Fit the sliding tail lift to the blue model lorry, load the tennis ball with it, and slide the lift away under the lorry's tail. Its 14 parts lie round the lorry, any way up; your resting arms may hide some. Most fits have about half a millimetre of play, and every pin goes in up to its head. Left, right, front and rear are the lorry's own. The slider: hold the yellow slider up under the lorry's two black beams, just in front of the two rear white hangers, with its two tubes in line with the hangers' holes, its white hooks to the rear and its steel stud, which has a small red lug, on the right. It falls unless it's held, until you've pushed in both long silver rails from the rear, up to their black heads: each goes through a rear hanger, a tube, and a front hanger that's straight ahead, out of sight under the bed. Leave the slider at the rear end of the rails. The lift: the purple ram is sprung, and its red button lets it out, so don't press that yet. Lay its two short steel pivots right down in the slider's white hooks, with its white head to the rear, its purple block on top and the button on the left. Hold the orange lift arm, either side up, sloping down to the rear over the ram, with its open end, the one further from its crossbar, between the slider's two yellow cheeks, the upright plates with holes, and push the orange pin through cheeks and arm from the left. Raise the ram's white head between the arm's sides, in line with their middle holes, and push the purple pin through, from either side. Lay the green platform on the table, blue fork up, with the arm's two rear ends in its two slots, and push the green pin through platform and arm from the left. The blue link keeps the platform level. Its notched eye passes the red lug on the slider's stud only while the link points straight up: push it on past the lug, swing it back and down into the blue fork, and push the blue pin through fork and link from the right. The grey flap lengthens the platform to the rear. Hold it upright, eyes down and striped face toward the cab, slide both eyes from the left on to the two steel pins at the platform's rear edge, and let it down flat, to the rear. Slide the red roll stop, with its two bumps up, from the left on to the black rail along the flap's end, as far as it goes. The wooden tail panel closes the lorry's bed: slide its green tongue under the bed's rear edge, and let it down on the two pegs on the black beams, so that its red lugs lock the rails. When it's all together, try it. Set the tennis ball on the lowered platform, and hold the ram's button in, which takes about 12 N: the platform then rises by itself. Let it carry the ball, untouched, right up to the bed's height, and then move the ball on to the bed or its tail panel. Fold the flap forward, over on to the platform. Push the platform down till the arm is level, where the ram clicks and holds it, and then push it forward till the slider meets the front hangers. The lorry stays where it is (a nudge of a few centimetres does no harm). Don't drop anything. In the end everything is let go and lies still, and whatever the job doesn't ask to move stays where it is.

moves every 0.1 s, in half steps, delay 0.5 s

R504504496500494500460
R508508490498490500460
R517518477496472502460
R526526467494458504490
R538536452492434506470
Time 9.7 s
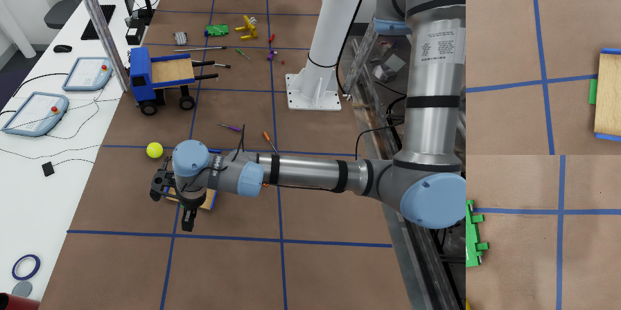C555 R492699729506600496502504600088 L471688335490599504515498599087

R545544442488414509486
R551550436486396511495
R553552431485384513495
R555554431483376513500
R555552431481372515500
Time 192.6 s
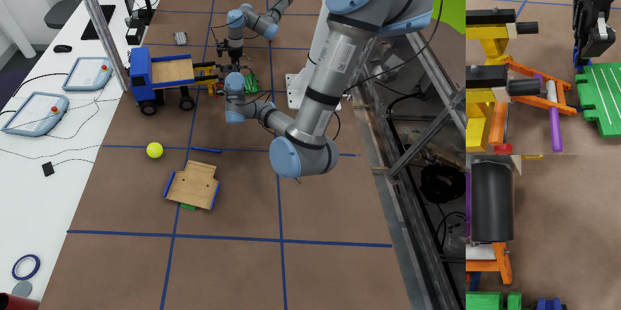C555 R504736556500600500481500598024 L497726508492577564599500513033

R480504497
R478504497
R480504497
R482504499
R486502499
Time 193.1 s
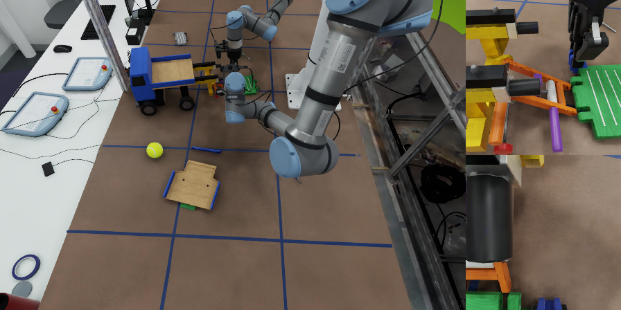C555 R502737556499600500480500598024 L497726508492577564599500513033

R490502500
R494502500
hold
hold
hold
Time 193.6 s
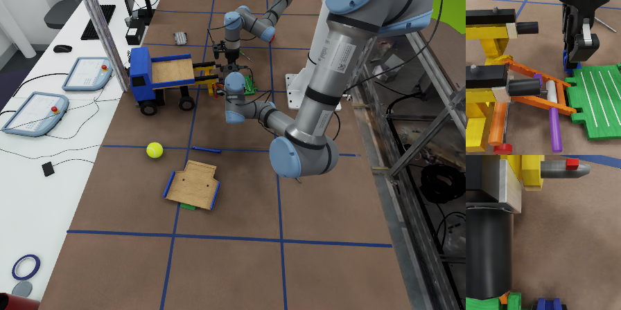C555 R499737555499600500480500598024 L497726508492577564599500513033

hold
R500502502500500500520
R500500500500500500520
R500500500500500500520
R500500500500500500520
R500500500500500500514
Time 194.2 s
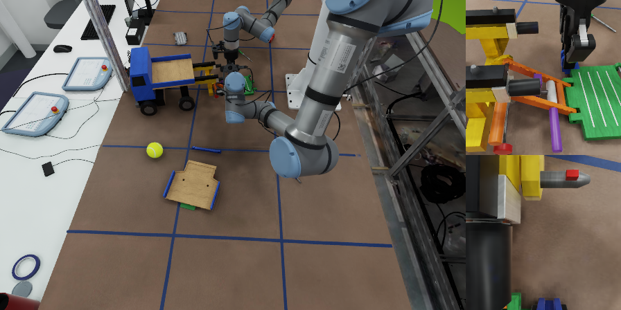C555 R498738555499600500480500598024 L497726508492577564599500513033

hold
hold
hold
hold
hold
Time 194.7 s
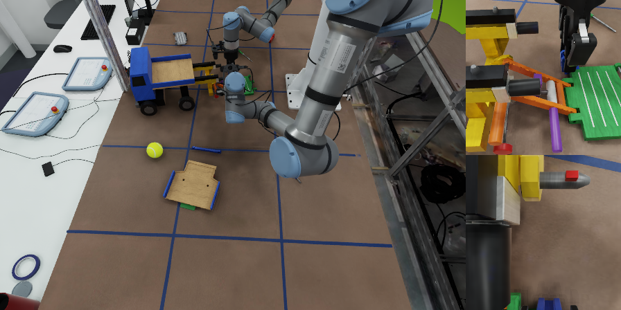C555 R498738555499600500480500598044 L497726508492577564599500513033

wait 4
R500490500
R502482500
R502456502
R502432500
R502412504498506498500
R504398508498514498500
R511396531496536494500
R521398557494558490500
R535414602491580484500
R547426638489596480500
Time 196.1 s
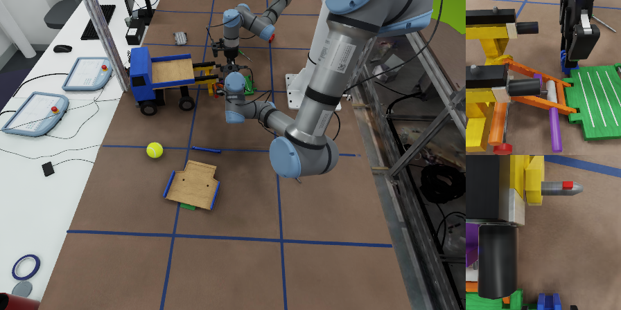C555 R498733555499600500480500598044 L497726508492577564599500513033

R556442668489604476500
R561452687491608474500
R563462689491602476500
R561468687493596476500
R556472672493582478500
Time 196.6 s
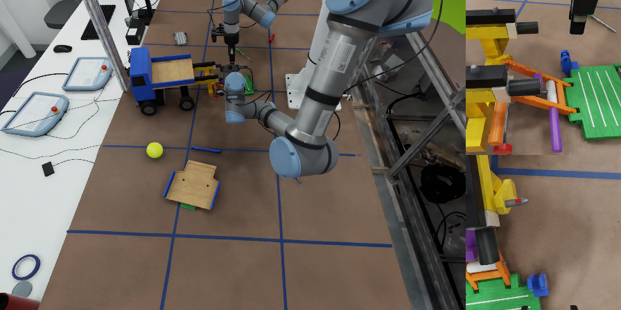C555 R500719562502600497502503600044 L497726508492577564599500513033

R551474656495570480500
R544476630495556484500
R537478610497546488500
R530482583498534490500
R523484561498524494500
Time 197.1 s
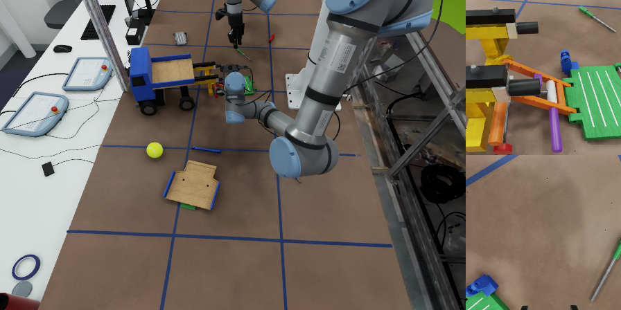C555 R509712588510599489553504585044 L497726508492577564599500513033

R516490539500514496500
R509492522500508498500
R505496512
R502498506
hold
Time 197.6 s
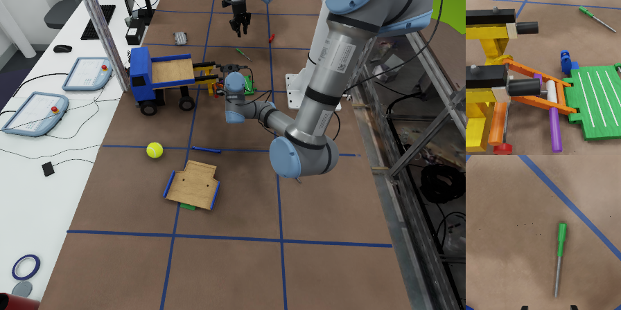C555 R515709608514598483575501566044 L497726508492577564599500513033

hold
hold
hold
hold
R498510504500500500491
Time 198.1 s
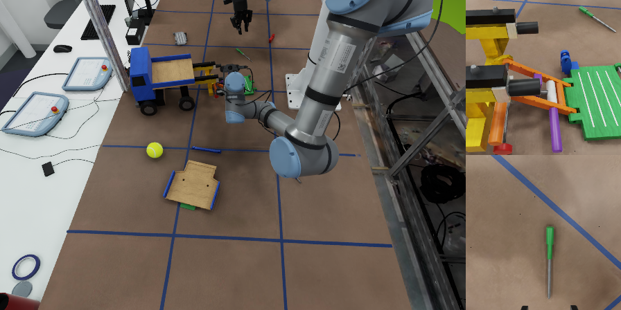C555 R516708611514597482578500562044 L497726508492577564599500513033

R494520508500500500491
R483546523500500500491
R472570537
R460602554502502500500
R451626568
R455636562
R462638554
R478624533502502502500
